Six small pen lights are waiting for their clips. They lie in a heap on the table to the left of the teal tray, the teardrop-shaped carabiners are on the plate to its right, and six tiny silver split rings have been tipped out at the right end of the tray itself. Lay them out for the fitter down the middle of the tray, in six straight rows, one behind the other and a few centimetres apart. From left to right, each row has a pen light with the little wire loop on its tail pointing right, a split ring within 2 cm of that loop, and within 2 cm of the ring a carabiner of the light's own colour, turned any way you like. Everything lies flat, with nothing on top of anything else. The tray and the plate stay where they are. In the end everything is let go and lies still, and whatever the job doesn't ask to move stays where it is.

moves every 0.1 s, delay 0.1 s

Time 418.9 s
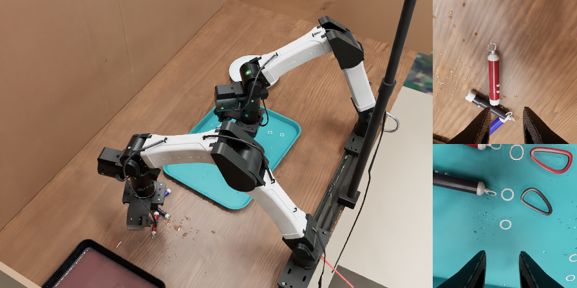C548 R523764490501600500539500592032 L453762421498600501400498504027

R497478540500509506500
R501482541500507505500
R504483545500507504500
R504484534500504504500
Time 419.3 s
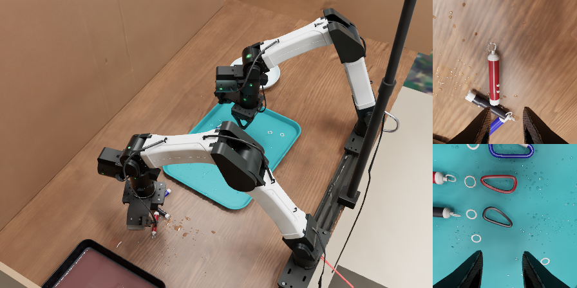C548 R522761505498600500551501586035 L453762421498600501400498504027

R504485533500503504500 L500500501
R505485535500504504500
R506485544501506504500
R504485533501504504500
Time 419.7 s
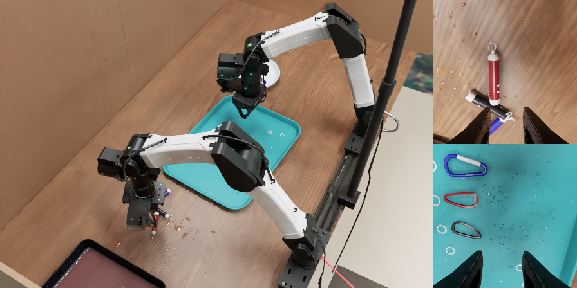C548 R524761516498600500558501582035 L453762421498600501400498504027

R504487532501503503500
R505489536501503503500
R506490545501505502500
R504490535501504502500
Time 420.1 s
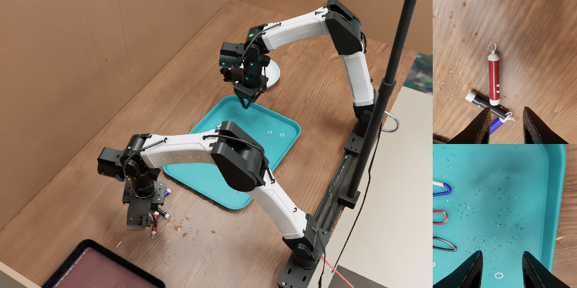C548 R526761527498600501563501577035 L453762421498600501400498504027

R501492534500503502500
R500494538500503502500
R501496547500505501500
R501496536500504501500
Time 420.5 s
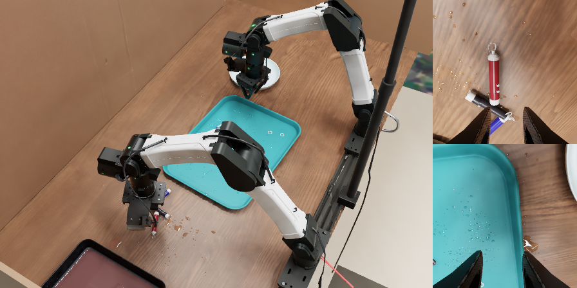C548 R529761538499600500569500573035 L453762421498600501400498504027

R500494535501503502500
R500492538501504503500
R501491547501505503500 L499500500
R501492536501504502500
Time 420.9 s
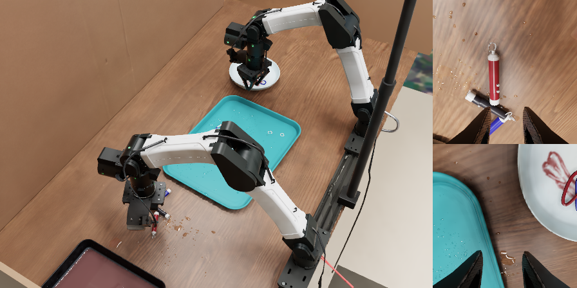C548 R530762549499600500574500568035 L453762421498600501400498504027

R500493536501503502500
R501492539501504502500
R502492548501506502500
R503492537501504502500
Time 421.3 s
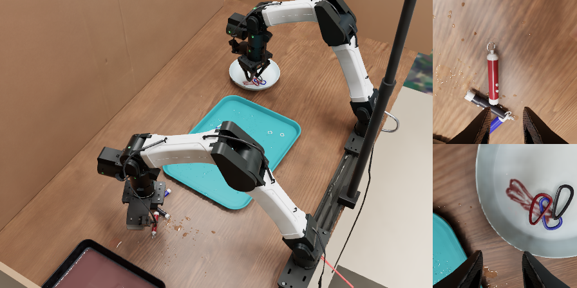C548 R532762560500600500578500562035 L453762421498600502400498504027

R502493536502504503500
R502493536501504502500
R502493540501505502500
R503494532501504502500
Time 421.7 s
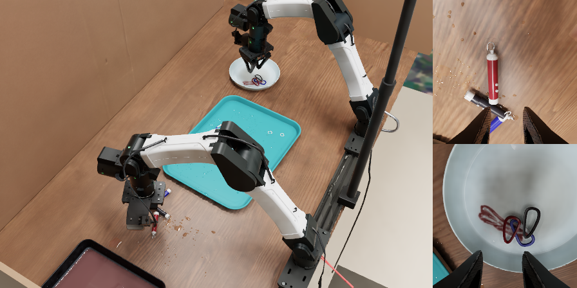C548 R533762570500600500582500557035 L453762421498600502400498504027

R502500523501504502500 L501502500
R501504517501505502500 L502504500
R501507516501506501500 L503505500
R501505515501506501500 L504506499
